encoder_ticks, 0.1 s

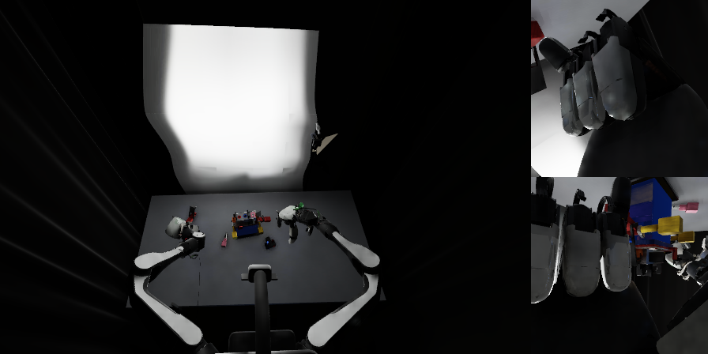R joints -29 -66 85 67 -20 -116, 476 -148 89, -41 43 -81, -87 -45 20, 90, tips 24 135 75, 29 18 84, 25 75 10, 40 75 -2, 55 74 -17. L joints 41 -72 80 70 73 -83, 523 347 47, 77 -29 -57, 35 93 1, 40, tips 34 -106 71, 35 -41 73, 16 -73 11, 30 -72 -4, 44 -72 -18. Camera -43 -9 1192, 62 -3 -79, -2 -100 3
1713,1294,3020,2810,1816,724,90,24,135,75,29,18,84,25,75,10,40,75,-2,55,74,-17,2512,1228,2962,2845,2882,1098,40,34,-106,71,35,-41,73,16,-73,11,30,-72,-4,44,-72,-18

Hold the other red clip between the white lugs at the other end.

1713,1294,3020,2810,1816,724,95,24,135,75,30,18,84,25,75,10,40,75,-2,55,74,-17,2513,1227,2961,2844,2877,1100,45,34,-106,71,35,-41,73,16,-73,11,30,-72,-4,44,-72,-18
